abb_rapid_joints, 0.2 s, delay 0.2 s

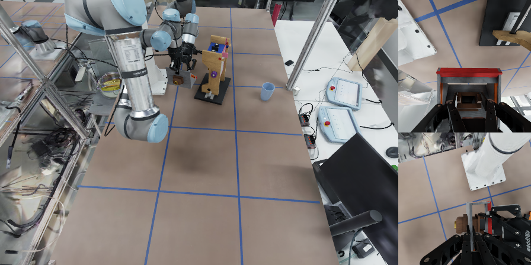R joints 21 -69 142 -119 105 -91, 242 -208 266, 0 4 -100, 27 96 4, 7. L joints -20 -138 -91 -130 -117 -167, 259 -167 216, -17 -68 -72, 97 -25 1, 60. Camera 414 -1141 1008, -3 58 -82, 100 6 0
T_ROB_R: MoveAbsJ [21.1,-69.2,142.4,-118.6,104.6,-91.0], vmax, fine, tool0;
T_ROB_R: g_MoveTo 7.3;
T_ROB_L: MoveAbsJ [-19.6,-137.8,-91.4,-129.9,-117.4,-167.5], vmax, fine, tool0;
T_ROB_L: g_MoveTo 60.5;

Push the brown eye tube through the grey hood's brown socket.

T_ROB_R: MoveAbsJ [21.1,-69.2,142.5,-118.3,104.8,-91.0], vmax, fine, tool0;
T_ROB_R: g_MoveTo 0.0;
T_ROB_L: MoveAbsJ [-19.4,-138.0,-91.2,-130.0,-117.2,-167.6], vmax, fine, tool0;
T_ROB_L: g_MoveTo 20.2;
